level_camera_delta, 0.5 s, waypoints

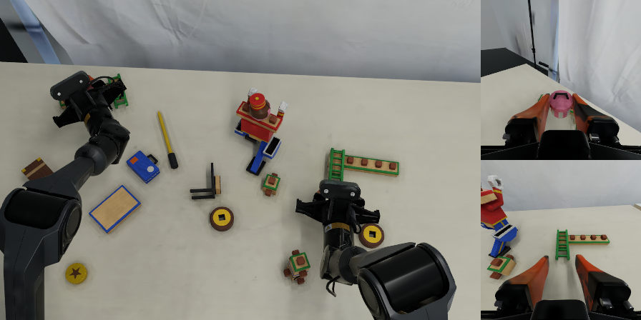R 202 925 404, 13 50 86, 99 -1 -15, 50. L -353 867 631, -47 32 82, 84 -13 53, 40. Camera 989, 0 89 46, 100 0 0

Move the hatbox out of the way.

R501499500500499500499 L430530490497477514460
